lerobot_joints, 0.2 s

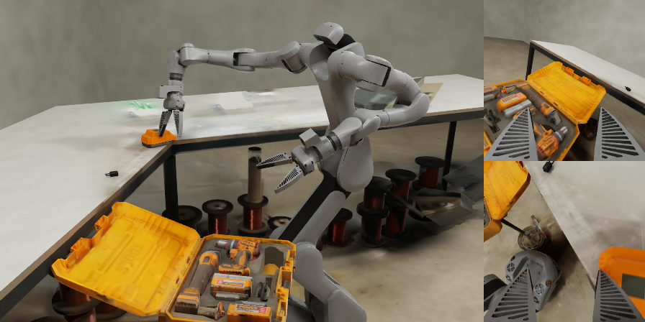R joints -18 -72 -42 -85 21 -70 74, 534 -422 1104, 22 33 -92, 47 -86 -20, 118. L joints 142 -17 -9 -167 -16 32 -11, 348 249 1128, 92 -2 -40, 11 -95 31, 119. Camera 962 1690 1760, -32 -88 -34, -94 34 0
{"right_j1.pos": -17.9, "right_j2.pos": -72.3, "right_j3.pos": -42.0, "right_j4.pos": -85.0, "right_j5.pos": 20.8, "right_j6.pos": -70.2, "right_j7.pos": 74.1, "right_grip.pos": 98, "left_j1.pos": 141.8, "left_j2.pos": -16.7, "left_j3.pos": -8.8, "left_j4.pos": -166.9, "left_j5.pos": -16.3, "left_j6.pos": 31.8, "left_j7.pos": -11.3, "left_grip.pos": 99}

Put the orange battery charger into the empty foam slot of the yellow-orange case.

{"right_j1.pos": -0.5, "right_j2.pos": -71.7, "right_j3.pos": -58.7, "right_j4.pos": -82.6, "right_j5.pos": 16.5, "right_j6.pos": -73.4, "right_j7.pos": 78.5, "right_grip.pos": 99, "left_j1.pos": 141.8, "left_j2.pos": -16.7, "left_j3.pos": -8.8, "left_j4.pos": -166.9, "left_j5.pos": -16.3, "left_j6.pos": 31.8, "left_j7.pos": -11.3, "left_grip.pos": 99}
